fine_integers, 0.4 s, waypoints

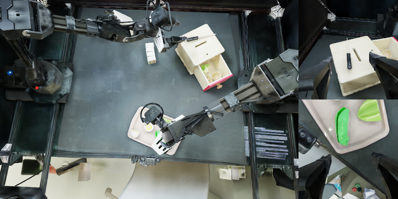R -232 -69 114, 1 -1 -100, 73 -68 1, 59. L 169 -93 207, 28 -93 -25, -96 -29 0, 60. Camera -293 6 912, 25 1 -97, 5 -100 0
-23226,-6876,11370,28718,12504,95,5898,16878,-9274,20719,16319,-12189,12632,5956

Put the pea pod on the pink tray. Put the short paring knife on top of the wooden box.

done
